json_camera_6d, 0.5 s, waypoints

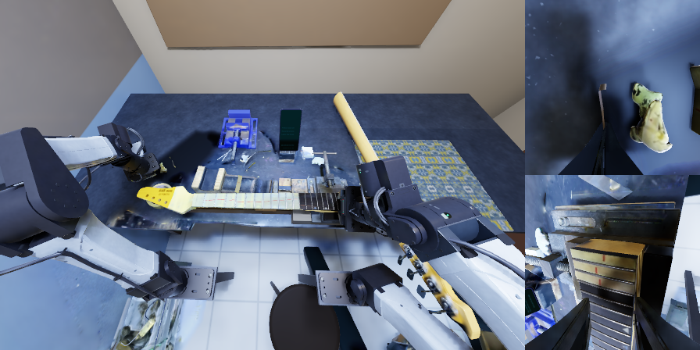R 222 82 463, 0 7 100, -3 100 -7, 37. L -423 -8 649, -15 22 96, 85 -47 23, 0. Camera 570, -2 -50 -87
{"right": {"position": [0.222, 0.082, 0.463], "rotation": [0.999, 0.032, -0.004, -0.032, 0.997, -0.069], "gripper": 0.037}, "left": {"position": [-0.423, -0.008, 0.649], "rotation": [-0.501, -0.857, 0.120, 0.853, -0.466, 0.235], "gripper": 0.000}}

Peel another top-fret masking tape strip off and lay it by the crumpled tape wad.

{"right": {"position": [0.226, 0.090, 0.469], "rotation": [0.999, 0.017, -0.027, -0.019, 0.996, -0.089], "gripper": 0.038}, "left": {"position": [-0.425, -0.007, 0.649], "rotation": [-0.510, -0.850, 0.130, 0.847, -0.471, 0.245], "gripper": 0.000}}
